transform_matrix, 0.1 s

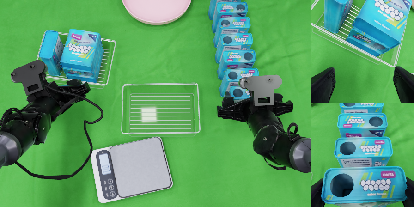R 368 -216 107, 77 -2 -64, -1 -100 1, 81. L 411 209 117, 67 -14 -73, 16 -93 32, 67. Camera 12 29 948, 38 -3 -92, -8 -100 0
right matrix: 0.644 -0.013 0.765 0.368 0.002 -1.000 -0.018 -0.216 0.765 0.013 -0.644 0.107; gripper: 0.081
left matrix: 0.727 0.156 0.668 0.411 0.331 -0.933 -0.142 0.209 0.601 0.324 -0.730 0.117; gripper: 0.067

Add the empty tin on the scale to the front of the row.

right matrix: 0.641 -0.013 0.767 0.370 -0.001 -1.000 -0.016 -0.216 0.768 0.009 -0.641 0.101; gripper: 0.074
left matrix: 0.547 -0.068 0.835 0.455 0.069 -0.990 -0.126 0.250 0.834 0.126 -0.536 0.101; gripper: 0.055
